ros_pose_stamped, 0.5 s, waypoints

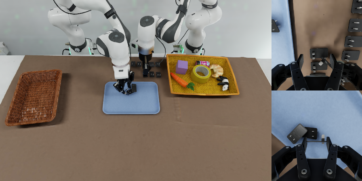R 429 -70 39, 9 11 -99, 73 -68 -1, 50. L 292 45 42, 1 4 -100, -100 -1 -1, 64. Camera 1033 -45 868, -58 3 -81, 2 100 2
right_pose: {position: {x: 0.4295, y: -0.0702, z: 0.0395}, orientation: {x: -0.916, y: -0.395, z: -0.062, w: 0.034}}
right_gripper: {position: 0.0500}
left_pose: {position: {x: 0.2917, y: 0.0446, z: 0.0418}, orientation: {x: -0.710, y: 0.704, z: 0.010, w: 0.019}}
left_gripper: {position: 0.0644}

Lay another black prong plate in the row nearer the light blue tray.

right_pose: {position: {x: 0.4158, y: -0.0739, z: 0.0805}, orientation: {x: -0.897, y: -0.425, z: -0.037, w: 0.113}}
right_gripper: {position: 0.0098}
left_pose: {position: {x: 0.2877, y: 0.0443, z: 0.0675}, orientation: {x: -0.808, y: 0.582, z: -0.016, w: -0.093}}
left_gripper: {position: 0.0641}
